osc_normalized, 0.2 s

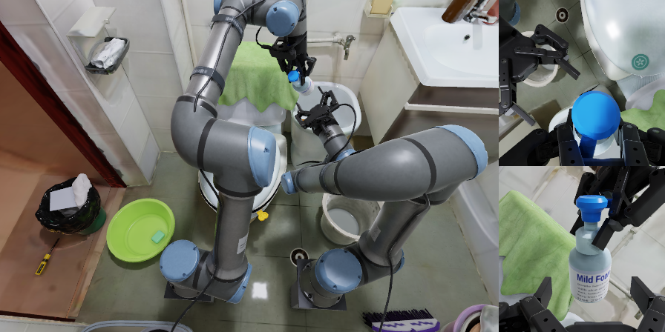R 564 -152 758, 93 35 6, 23 -73 65, 87. L 596 -106 797, -6 -21 -98, 50 84 -21, 41. Camera -179 28 1376, 56 2 -83, 6 -100 2

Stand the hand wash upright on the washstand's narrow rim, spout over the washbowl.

[0.045, 0.008, 0.001, 0.000, 0.000, 0.000, -1.00, 0.003, -0.002, -0.007, 0.000, 0.000, 0.000, 0.95]
